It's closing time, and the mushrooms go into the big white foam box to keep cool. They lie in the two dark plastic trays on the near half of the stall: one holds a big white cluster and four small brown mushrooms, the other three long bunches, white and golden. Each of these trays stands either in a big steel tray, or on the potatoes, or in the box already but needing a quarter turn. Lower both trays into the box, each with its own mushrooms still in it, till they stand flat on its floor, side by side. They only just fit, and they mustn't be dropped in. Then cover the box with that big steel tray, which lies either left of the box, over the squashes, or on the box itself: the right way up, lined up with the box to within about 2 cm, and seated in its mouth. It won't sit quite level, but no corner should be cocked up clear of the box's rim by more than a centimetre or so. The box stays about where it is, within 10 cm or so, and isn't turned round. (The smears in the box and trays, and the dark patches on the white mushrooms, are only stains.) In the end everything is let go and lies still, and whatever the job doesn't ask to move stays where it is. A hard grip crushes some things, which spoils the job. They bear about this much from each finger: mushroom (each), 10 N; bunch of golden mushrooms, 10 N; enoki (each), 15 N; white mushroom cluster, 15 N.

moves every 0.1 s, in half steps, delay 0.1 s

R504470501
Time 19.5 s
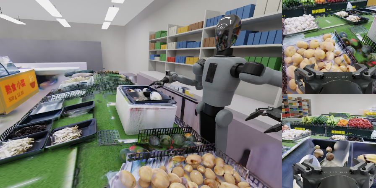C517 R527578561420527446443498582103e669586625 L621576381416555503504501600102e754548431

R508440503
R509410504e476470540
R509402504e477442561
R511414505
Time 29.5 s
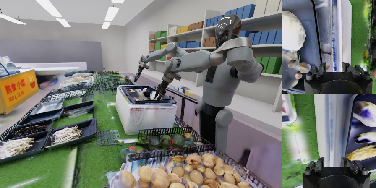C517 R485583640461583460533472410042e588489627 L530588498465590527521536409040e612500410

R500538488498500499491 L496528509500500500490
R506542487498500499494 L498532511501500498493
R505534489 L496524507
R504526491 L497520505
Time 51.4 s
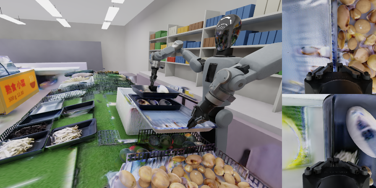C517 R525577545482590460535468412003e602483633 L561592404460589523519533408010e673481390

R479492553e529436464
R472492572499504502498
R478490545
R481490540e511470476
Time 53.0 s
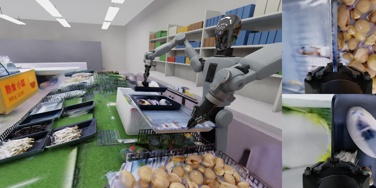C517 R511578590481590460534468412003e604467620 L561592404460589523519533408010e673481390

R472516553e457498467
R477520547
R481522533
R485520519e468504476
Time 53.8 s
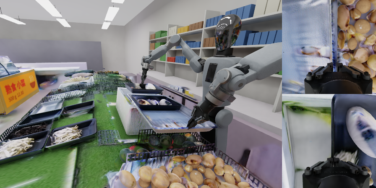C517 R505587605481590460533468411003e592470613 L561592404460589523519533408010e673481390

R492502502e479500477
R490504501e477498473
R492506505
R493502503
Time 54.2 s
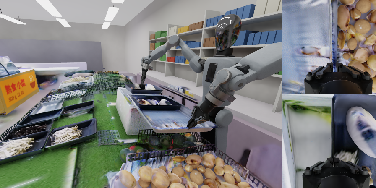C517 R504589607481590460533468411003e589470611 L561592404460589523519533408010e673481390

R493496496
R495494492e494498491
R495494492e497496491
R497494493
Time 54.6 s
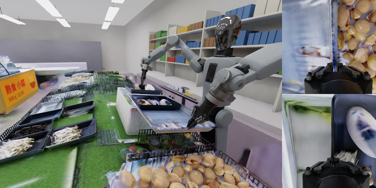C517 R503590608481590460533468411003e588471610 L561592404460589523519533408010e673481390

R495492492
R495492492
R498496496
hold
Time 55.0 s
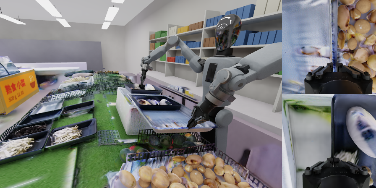C517 R503589607481589460533467412003e588471610 L561592404460589523519533408010e673481390

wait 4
R498506499
R497512498
R495534497
R492550497498502499498
R495566497e465534499
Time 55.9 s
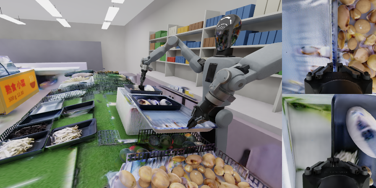C517 R502593606480589459534467412003e586473610 L561592404460589523519533408010e673481390

R494572498e463538498
R500572486
R501568472
R504542476
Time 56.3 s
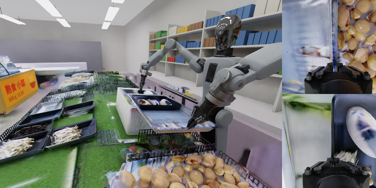C517 R500606604480589459533467412003e580479610 L561592404460589523519533408010e673481390

R512536467
R512540456
R518538450
R517538449
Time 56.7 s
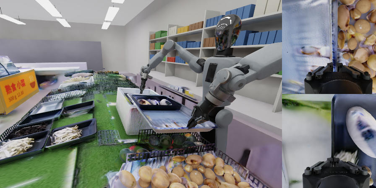C517 R502614597480589459533467412003e578481609 L561592404460589523519533408010e673481390

R516542446
R517538449
R518540450
R516544446
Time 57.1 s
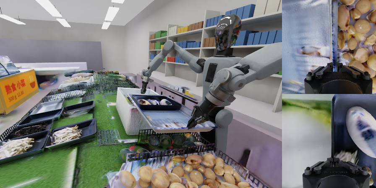C517 R504621587480589459533467412003e575483606 L561592404460589523519533408010e673481390

R517538449
R518540450
R516544446
R518538450
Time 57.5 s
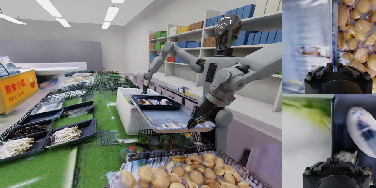C517 R506628577480589459533467411003e572486603 L561592404460589523519533408010e673481390

R518538450
R515542448
R518538450
R515536459
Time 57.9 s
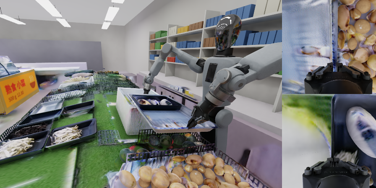C517 R508636567480589459533466412003e568489600 L561592404460589523519533408010e673481390

R511536469
R509532472
R508522481
R503520488
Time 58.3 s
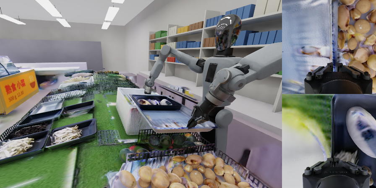C517 R510642561481589459533466412003e564493597 L561592404460589523519533408010e673481390

R501520496
R499520497
R498518499
R499516497
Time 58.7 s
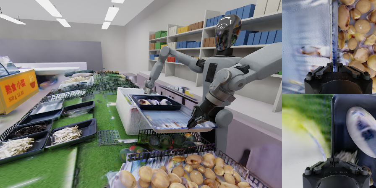C517 R510645560481589459533466412003e563496596 L561592404460589523519533408010e673481390

R498516499
R498516499
R498510499
R500504500
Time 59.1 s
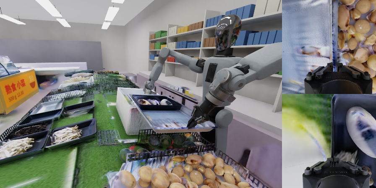C517 R510648560481589459533466412003e562498596 L561592404460589523519533408010e673481390

hold
hold
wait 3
R500500500500500500522
R500500500500500500522
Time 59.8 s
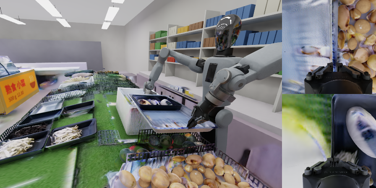C517 R510649559481589459533466412005e562498595 L561592404460589523519533408010e673481390

R500500500501500498516
R502502504501500498505
hold
hold
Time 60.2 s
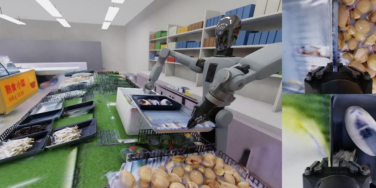C517 R510648559481589459533466412023e562498596 L561592404460589523519533408010e673481390

hold
R501490506
R502478511
R502454516
R504436519
R506416513
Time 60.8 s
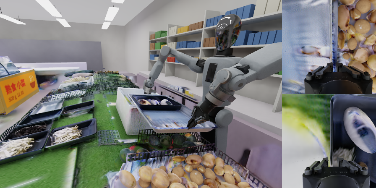C517 R510642562481589459533466412023e565493597 L561592404460589523520533408010e673481390

R512402508
R514392500
R514388497
R516388498
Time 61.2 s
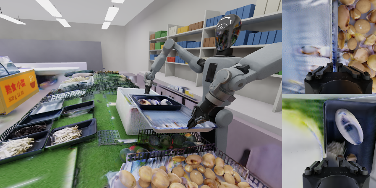C517 R512622563481589459532466412023e575478599 L561592404460589523520533408010e673481390

R516388498
R516386498
R516386498
R516386498
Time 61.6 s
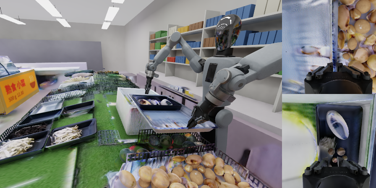C517 R515599563481589459533466412023e589464599 L561592404460589523520533408010e673481390

R513388499
R513388499
R513388499
R510412499501500503505e551460452
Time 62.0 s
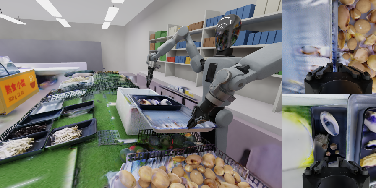C517 R519577562482589458532466412023e603454596 L561592404460589523520533408010e673481390

R503438502501500503505e533468445
R502472508
R499492504
hold
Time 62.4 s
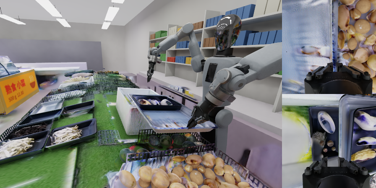C517 R520566562481589458533466412027e610448590 L561592404460589523520533408010e673481390

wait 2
R498500499e499500497
R491502492503498502500e494500494
R480506482508496505500e489502491
R469508470511494509500e484502487
R461510458511494512500e479504484
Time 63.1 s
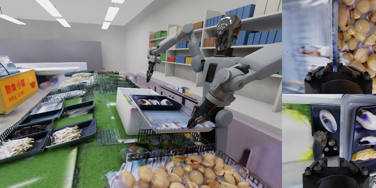C517 R517567560479590462535470411027e609449588 L561592404460589523520533408010e673481390

R456510447513494513500e475506479
R453512436515492514500e470508476
R449512424513492516500e467510474
R451512411513492516500e464512471
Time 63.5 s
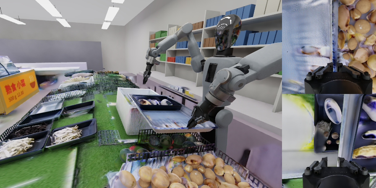C517 R508569550471591470541483410027e604450584 L561592404460589523519533408010e673481390

R455512401512492518500e461514468
R462510389512494518500e461516465
R473512384511496517500e461518465
R481510375508496517500e459520464
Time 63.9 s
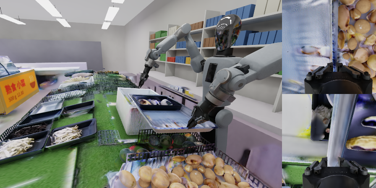C517 R498571531460589478545498411027e596453578 L561592404460589523519533408010e673481390

R495510377507498514500e458524463
R510510375507500512500e458526463
R522510378505502510500e458528463
R536510383503504507500e460530462
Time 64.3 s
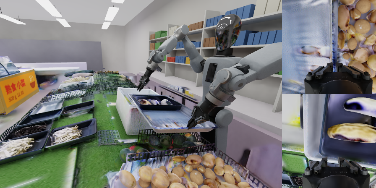C517 R497573507450585484543509410027e588457570 L561592404460589523519533408010e673481390

R550510391502506504500e462532463
R560508401502508501500e464534464
R571510413502508497500e465534465
R575508425503508495500e467534466
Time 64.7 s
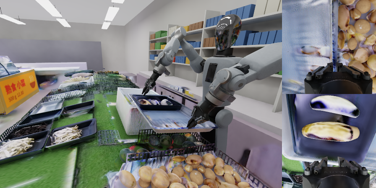C517 R508575488447584490537513408027e580464563 L561592404460589523519533408010e673481390

R580504436504508493500e470534469
R583504447505508492500e473534472
R581502457504508491500e476532475
R577500467504506491500e480528480
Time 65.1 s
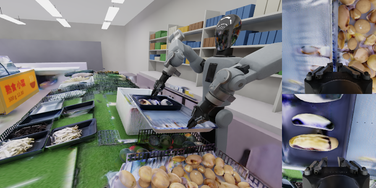C517 R524576477451587498531515406027e574470557 L561592404460589523519533408010e673481390

R571496475504506491500e483526482
R563496481504504491500e485522483
R549496487504502493500e488518485
R534498491503502495500e492514487
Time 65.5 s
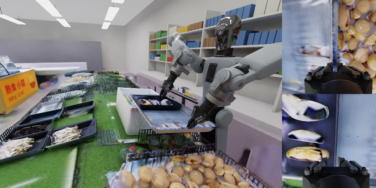C517 R537575474456590503528517406027e571475554 L561592404460589523519533408010e673481390

R522500493e495508492
R508500495e498504496
R503500499
hold
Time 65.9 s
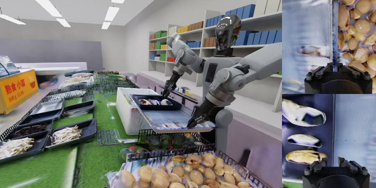C517 R541575473458590504528518406027e570476552 L561592404460589523519533408010e673481390

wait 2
R497518501
R494536501499502497500
R492552505
R492554505
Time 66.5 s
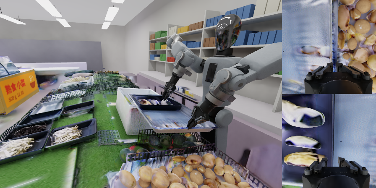C517 R540579473458591504527517405027e569478552 L561592404460589523519533408010e673481390

R494548506
R495538504
R495530504
R499518502
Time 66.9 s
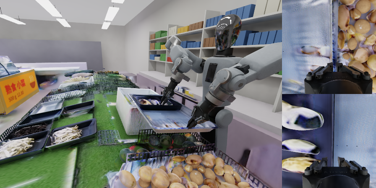C517 R539588473459591504527517405027e567482550 L561592404460589523519533408010e673481390

R499516502
R497516501e489518502
R498518503e486522503
R501516503
